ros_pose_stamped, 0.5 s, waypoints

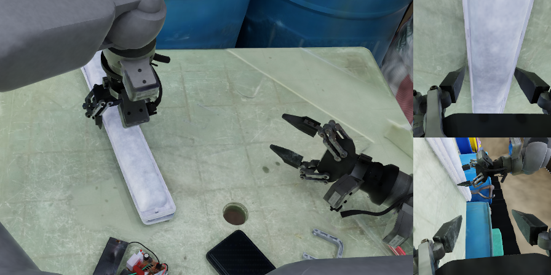R 462 -60 119, 57 82 0, 0 0 100, 79. L 569 205 21, 17 5 -98, -31 95 -1, 72. Camera 0 197 700, 60 -18 -78, -11 -98 14
right_pose: {position: {x: 0.4616, y: -0.0597, z: 0.1187}, orientation: {x: 0.213, y: 0.673, z: 0.675, w: 0.213}}
right_gripper: {position: 0.0795}
left_pose: {position: {x: 0.5686, y: 0.2047, z: 0.0212}, orientation: {x: -0.154, y: 0.984, z: 0.010, w: 0.087}}
left_gripper: {position: 0.0721}

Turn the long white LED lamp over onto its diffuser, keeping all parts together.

right_pose: {position: {x: 0.4617, y: -0.0597, z: 0.1187}, orientation: {x: 0.213, y: 0.673, z: 0.675, w: 0.213}}
right_gripper: {position: 0.0792}
left_pose: {position: {x: 0.5691, y: 0.2058, z: 0.0064}, orientation: {x: -0.155, y: 0.984, z: 0.010, w: 0.087}}
